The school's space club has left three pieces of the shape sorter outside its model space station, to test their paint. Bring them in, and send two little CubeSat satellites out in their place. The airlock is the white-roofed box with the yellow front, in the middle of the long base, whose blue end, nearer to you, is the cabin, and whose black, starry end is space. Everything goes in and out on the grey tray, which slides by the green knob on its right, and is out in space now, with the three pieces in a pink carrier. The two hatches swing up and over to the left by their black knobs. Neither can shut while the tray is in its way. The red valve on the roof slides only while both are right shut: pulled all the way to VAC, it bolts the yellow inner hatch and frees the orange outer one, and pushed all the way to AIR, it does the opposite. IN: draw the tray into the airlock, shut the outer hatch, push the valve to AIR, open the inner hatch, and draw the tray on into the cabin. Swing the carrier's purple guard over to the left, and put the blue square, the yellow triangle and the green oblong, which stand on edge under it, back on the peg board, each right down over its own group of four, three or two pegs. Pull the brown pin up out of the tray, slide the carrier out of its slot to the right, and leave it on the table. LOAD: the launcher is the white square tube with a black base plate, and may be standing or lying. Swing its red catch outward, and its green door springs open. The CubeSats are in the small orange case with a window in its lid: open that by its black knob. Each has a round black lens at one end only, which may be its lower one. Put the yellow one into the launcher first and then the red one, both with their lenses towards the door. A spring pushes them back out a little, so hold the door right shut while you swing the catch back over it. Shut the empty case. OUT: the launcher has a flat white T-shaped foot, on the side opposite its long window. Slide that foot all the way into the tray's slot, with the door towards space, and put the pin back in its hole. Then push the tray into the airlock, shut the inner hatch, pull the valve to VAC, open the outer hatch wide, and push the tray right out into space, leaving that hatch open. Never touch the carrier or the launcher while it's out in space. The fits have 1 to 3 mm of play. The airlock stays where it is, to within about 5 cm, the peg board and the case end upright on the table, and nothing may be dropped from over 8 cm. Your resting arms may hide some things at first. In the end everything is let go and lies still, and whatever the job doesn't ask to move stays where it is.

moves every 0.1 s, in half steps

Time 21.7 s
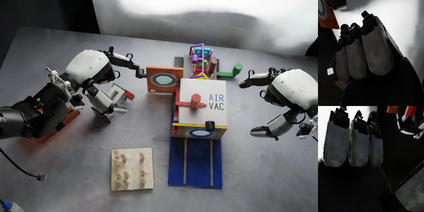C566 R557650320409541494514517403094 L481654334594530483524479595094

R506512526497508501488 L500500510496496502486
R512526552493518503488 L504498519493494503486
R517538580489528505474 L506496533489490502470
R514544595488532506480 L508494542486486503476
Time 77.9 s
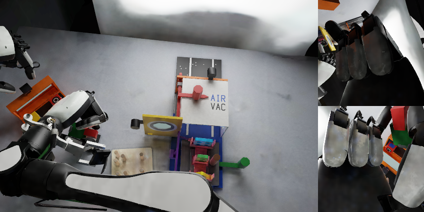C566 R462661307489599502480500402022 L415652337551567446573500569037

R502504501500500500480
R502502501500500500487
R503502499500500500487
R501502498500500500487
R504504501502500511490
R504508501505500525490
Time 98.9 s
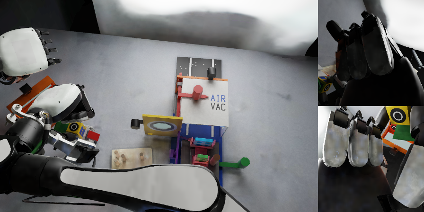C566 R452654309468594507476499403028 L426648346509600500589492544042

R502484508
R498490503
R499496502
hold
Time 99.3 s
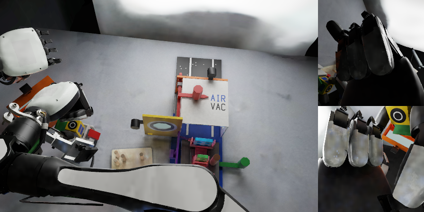C566 R452653309468594509476501403028 L426648346509600500589492544042

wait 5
R502502501
R502506504
R503512502
R502516501
R500510500
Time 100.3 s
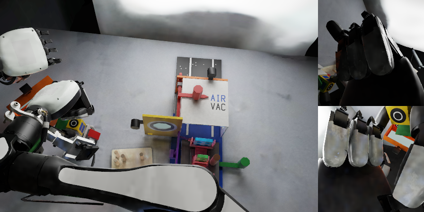C566 R453653311468594510476502403028 L426648346509600500589492544042

R501508498
R499508497
R499508497
R499508497
R501508496
R499506497
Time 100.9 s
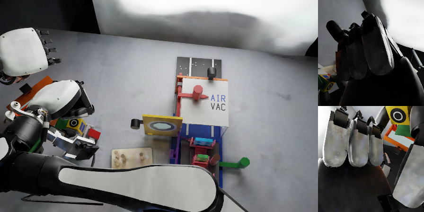C566 R453653311469594510476503403028 L426648346509600500589492544042

R499506497
R501506496
R499504497
R499504497
R501496503
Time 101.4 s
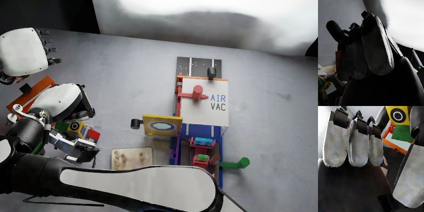C566 R453655310468595508476501403028 L426648346509600500589492544042

R499492504
R501494503
R499496502
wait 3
R500504500
R502510501 L499500502
R500518500
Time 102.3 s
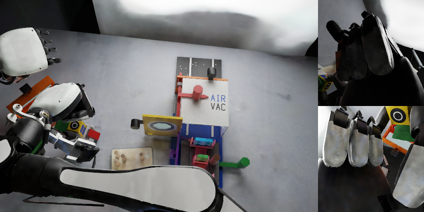C566 R453655310468594509476502403028 L425648347509600500589492544042

R502520501
R501516498498500499523
R501510498498500499523
R500504500500500500520
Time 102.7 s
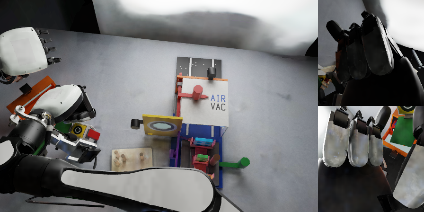C566 R453657310468594509476502403036 L425647347509600500589492544042

R500502500500500500512
R499502497499498502508
R499502497499498502506
R500502500500500500505
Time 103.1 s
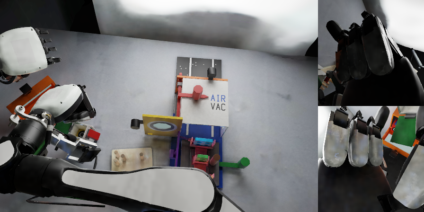C566 R453657310468594509476502403041 L425647347509600500589492544042

R500502500500500500505
R500502500500500500505
R498502499500500500505
R499502497500500500505
R500500500500500500505
R500500500
R497480501
R494460498
R526452515 L507476490503492499500
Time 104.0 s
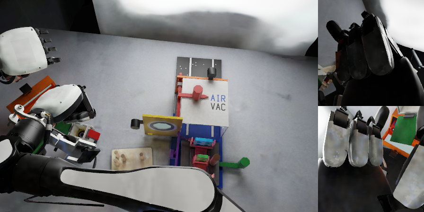C566 R453655310468595508477500403042 L425647347509600500589492545042

R557448534504500501500 L511450481504484498500
R599458547504504501500 L519472462499472497500
R624466549506508499500 L519506455497462501500
R637472541506508499500 L518558449488468504500
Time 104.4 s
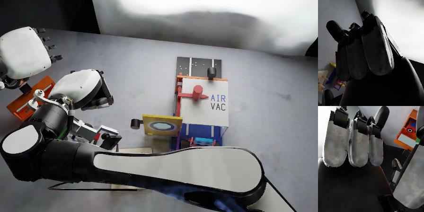C566 R466648315468594510477503403042 L427645341508600503579492561042

R638474532506508502500 L525590449482478502500
R640476519506506502500 L519604465484484501500
R640476512504506501500 L518612471484488501500
R641482500504506501500 L517594473486492500500
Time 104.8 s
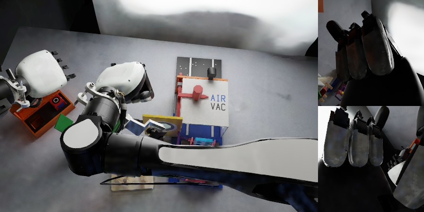C566 R488644317467593513476505403042 L430662336506600496572498570042

R641486490504506501500 L515572479488496499500
R639492479506504499500 L510538490
R635496470504504501500 L502514497
R632504457 L501504498
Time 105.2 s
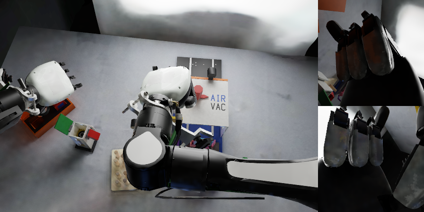C566 R510642312466592517475509404042 L431668334507599492571501571042

R630506449503506499500
R623508439506504499500
R618512428
R610516415501504498500
